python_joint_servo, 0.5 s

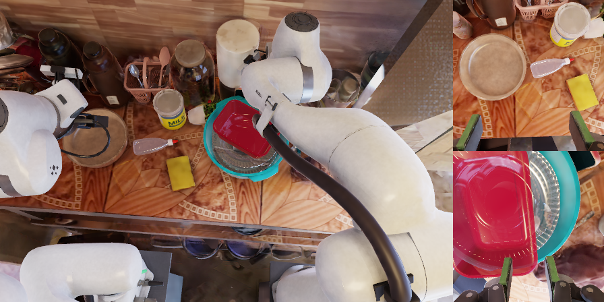R joints 17 -7 -1 -127 4 118 -43, 474 -133 282, -4 5 -100, 85 -52 -6, 39. L joints 6 -62 6 -161 1 125 11, 345 342 387, 44 1 -90, 1 -100 0, 91. Camera -15 -36 1150, 37 2 -93, 8 -100 1
right.servo_j([0.290, -0.128, -0.018, -2.220, 0.065, 2.060, -0.745])
right.gripper.move(0.039)
left.servo_j([0.103, -1.073, 0.102, -2.802, 0.025, 2.189, 0.193])
left.gripper.move(0.091)

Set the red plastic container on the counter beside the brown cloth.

right.servo_j([0.296, -0.075, -0.018, -2.156, 0.066, 2.017, -0.784])
right.gripper.move(0.040)
